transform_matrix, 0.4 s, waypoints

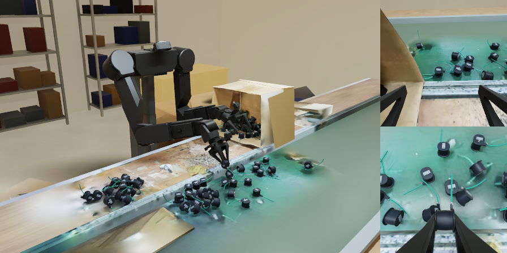R 553 -22 67, 64 -1 -77, -1 -100 0, 24. L 445 231 122, 93 1 -36, 0 -100 -2, 99. Camera 1408 -997 700, -70 63 -34, 67 74 0
right matrix: 0.768 -0.012 0.641 0.553 -0.010 -1.000 -0.007 -0.022 0.641 -0.001 -0.768 0.067; gripper: 0.024
left matrix: 0.360 -0.002 0.933 0.445 -0.022 -1.000 0.006 0.231 0.933 -0.023 -0.360 0.122; gripper: 0.099

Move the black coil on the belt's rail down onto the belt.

right matrix: 0.757 0.161 0.634 0.586 0.125 -0.987 0.102 0.017 0.642 0.002 -0.767 0.065; gripper: 0.000
left matrix: 0.360 -0.002 0.933 0.445 -0.022 -1.000 0.006 0.231 0.933 -0.023 -0.359 0.122
